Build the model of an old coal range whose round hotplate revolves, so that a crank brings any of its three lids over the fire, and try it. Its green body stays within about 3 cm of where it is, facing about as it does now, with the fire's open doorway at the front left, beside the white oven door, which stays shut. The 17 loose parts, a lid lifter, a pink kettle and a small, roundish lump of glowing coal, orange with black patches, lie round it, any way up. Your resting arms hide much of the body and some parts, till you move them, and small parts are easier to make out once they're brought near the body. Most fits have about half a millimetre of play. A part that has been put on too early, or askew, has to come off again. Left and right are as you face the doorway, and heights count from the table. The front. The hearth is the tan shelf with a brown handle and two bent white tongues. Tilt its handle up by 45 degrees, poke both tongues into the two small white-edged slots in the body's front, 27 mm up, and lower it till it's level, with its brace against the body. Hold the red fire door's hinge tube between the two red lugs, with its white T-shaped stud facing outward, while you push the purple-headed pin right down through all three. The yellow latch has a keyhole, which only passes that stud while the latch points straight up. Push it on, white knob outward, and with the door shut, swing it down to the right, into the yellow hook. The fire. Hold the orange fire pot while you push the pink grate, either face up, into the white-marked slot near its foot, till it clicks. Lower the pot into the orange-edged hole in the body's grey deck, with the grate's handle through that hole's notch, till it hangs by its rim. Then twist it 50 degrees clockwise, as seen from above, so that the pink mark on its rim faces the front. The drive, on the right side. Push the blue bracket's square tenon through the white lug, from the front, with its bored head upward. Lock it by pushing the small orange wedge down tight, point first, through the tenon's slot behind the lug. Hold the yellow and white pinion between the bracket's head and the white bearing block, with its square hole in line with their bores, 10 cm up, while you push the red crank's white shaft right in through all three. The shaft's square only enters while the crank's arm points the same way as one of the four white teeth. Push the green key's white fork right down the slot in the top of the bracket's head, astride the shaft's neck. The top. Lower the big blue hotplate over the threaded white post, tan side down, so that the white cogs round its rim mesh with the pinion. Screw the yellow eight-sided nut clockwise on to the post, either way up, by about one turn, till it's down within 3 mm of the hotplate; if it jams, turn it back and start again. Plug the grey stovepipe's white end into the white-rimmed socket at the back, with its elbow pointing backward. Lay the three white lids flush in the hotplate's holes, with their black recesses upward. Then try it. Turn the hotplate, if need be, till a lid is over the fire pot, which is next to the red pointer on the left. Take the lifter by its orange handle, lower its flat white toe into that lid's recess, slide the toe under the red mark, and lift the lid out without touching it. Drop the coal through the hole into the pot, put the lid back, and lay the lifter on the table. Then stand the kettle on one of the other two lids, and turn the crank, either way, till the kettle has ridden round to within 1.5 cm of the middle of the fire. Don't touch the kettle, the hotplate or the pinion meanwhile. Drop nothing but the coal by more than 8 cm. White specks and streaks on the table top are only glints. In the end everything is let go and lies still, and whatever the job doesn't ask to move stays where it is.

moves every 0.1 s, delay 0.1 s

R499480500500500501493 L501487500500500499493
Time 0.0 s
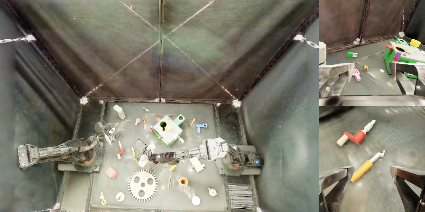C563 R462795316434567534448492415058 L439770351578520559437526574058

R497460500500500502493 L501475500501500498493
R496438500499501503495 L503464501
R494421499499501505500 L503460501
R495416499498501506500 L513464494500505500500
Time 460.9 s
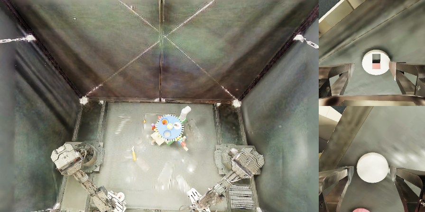C563 R555809244499600500556501417057 L440807249511599512581498442058

L496508506
L498505505
L498505504
L498505504
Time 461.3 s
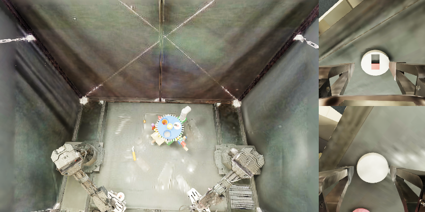C563 R555809244499600500556501417057 L440808249511599513581499442058

L498505504
L498505504
L497505504
L497505504
L497505504
L498505504
L498505504
L497505504
R500500500500500500460 L498505504
R499500500500500500460 L498504504
R500500500500500500460 L498504504
R500500500500500500460 L498505504
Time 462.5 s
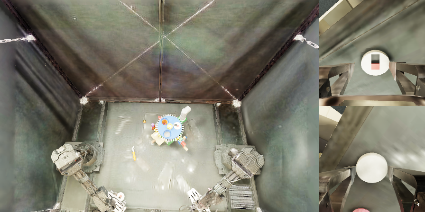C563 R555809244499600500556501417049 L440808249511599513581499442058

R500500500500500500460 L498504504
L497505504
L497505504
L497505504
L498505504
L497505504
L498504504
L498504504
L498505504
L497505504
L497505504
L497505504
L497505504
L498505504
L498505504
L498504504
L497505504
L498504503
L497505504
L498504504
L498498501500500500500
L499492499
L498479498
L497466495
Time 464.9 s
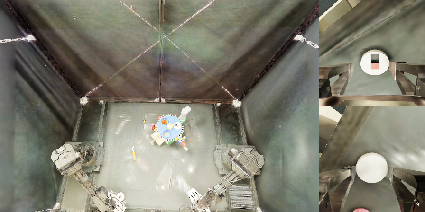C563 R555809244499600500556501417049 L440807250510599514582500442058

L497459491
L495458490499501500500
L496471491
L499483492
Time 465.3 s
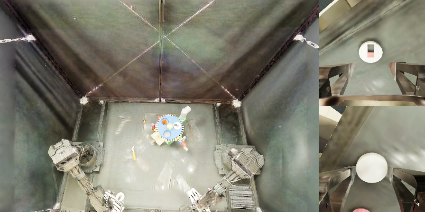C563 R555809244499600500556501417049 L438797250509598516583502444058

L501490493497501499500
L501492493497502498500
L501492493497502498500
L501493493498502499500
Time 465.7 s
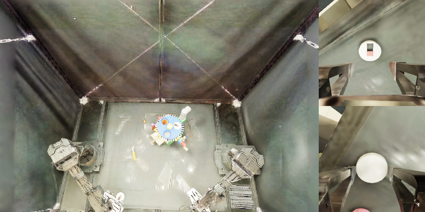C563 R555809244499600500556501417049 L438795250508598516583502444058

L501494495
L501496497
L500498498
hold
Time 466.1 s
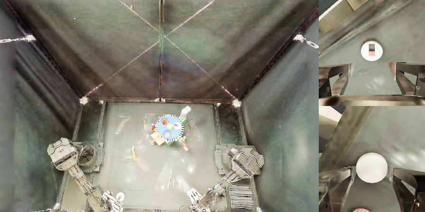C563 R555809244499600500556501417049 L438794249509598515582501443058

hold
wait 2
L500510503
L500520505501500501500
L499530508
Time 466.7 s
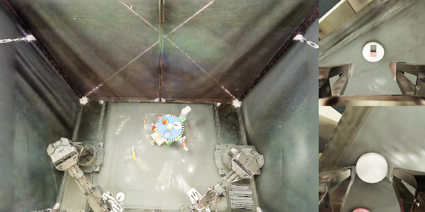C563 R555809244499600500556501417049 L438794248510599513582499442058

L499537512503499502500
L500536512503498501500
L500532512503498501500
L500523511503498501500
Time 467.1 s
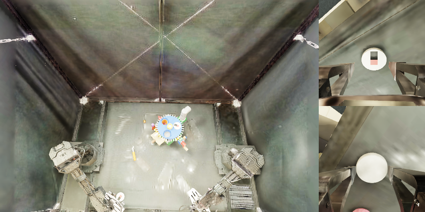C563 R555809244499600500556501417049 L439803248510599513581499442058

L500515510
L499512510502498501500
L497512510503498502500
L497512511503498502500
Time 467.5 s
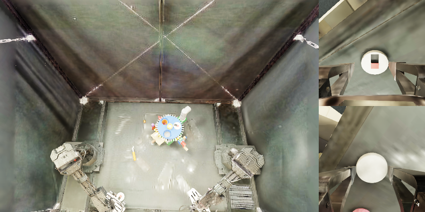C563 R555809244499600500556501417049 L439806249511599513581499442058

L498512510503499502500
L498512510502498502500
L498512510503499502500
L499509508502498501500
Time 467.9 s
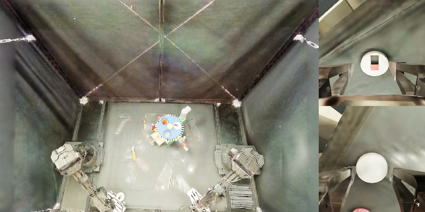C563 R555809244499600500556501417049 L439807249510599513581499442058

L500506506501499500500
L499505507
L499505507
L498505507
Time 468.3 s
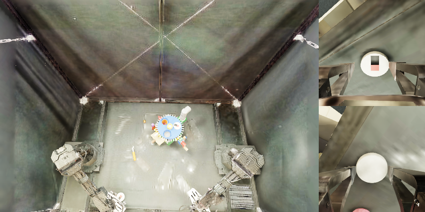C563 R555809244499600500556501417049 L440808249511599513581499442058

L499506507
L498505508
L498505508
L499505507
L499504505
L500502502
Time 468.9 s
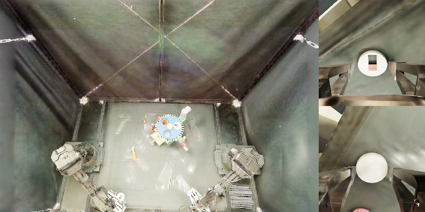C563 R555809244499600500556501417049 L439809250510599513582499442058

L499502501
hold
L499501501500499501460
L500500501500499500460
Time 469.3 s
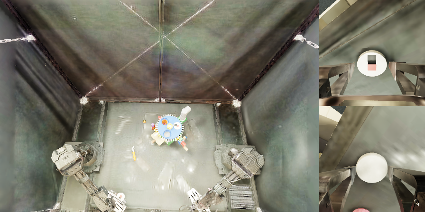C563 R555809244499600500556501417049 L439809250510599514582500443054

L500500501500500500460
L499500500500500500460
L499500500500500500460
L499500500
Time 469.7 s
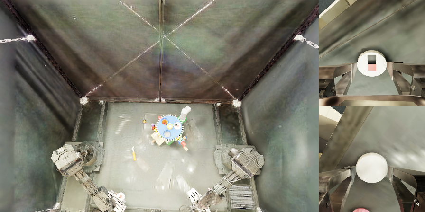C563 R555809244499600500556501417049 L439809250510599514582500443050

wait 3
R498489498499500501490 L501489498
R497479497 L502477497499500499490
R500467507499501501490 L506466500496493498490
R501459515499502502490 L510459501493486496490
R502453529498505502490 L514462513493473495490
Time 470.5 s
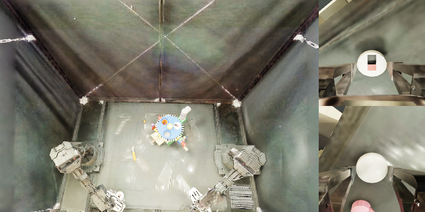C563 R556804246500600501556501417049 L439803252509599515585500447050

R505453541498507502490 L516468522493465495490
R505451547497508503490 L522471525493461495490
R506452549497509504490 L524473526493461496490
R506453549497511505490 L524476527494461496490
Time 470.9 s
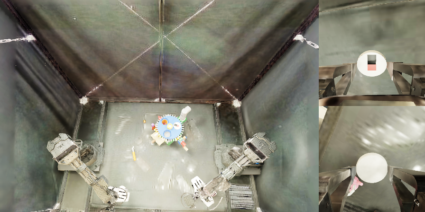C563 R557788260497600499548501413049 L444794261508599512599493488050

R507453549496512506490 L525477527494460496490
R506452548496513508490 L525479528494460496490
R504451547496514509490 L526479528495461496490
R504451548497515509490 L526481528495461497490
